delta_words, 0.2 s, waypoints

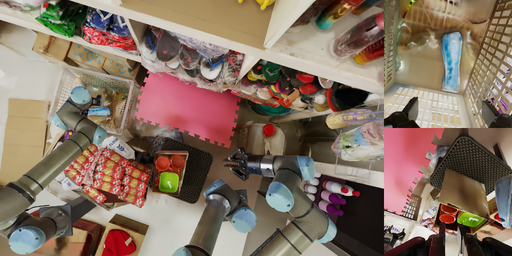R 184 894 -90, -66 75 -2, 18 13 -97, 19. L -535 1192 197, -34 94 1, -2 0 -100, 84. Camera 1202, 4 100 6, 100 -4 0

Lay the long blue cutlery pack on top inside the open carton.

R right 0 L left 1 down 83 near 1 tipaway 0 close 1
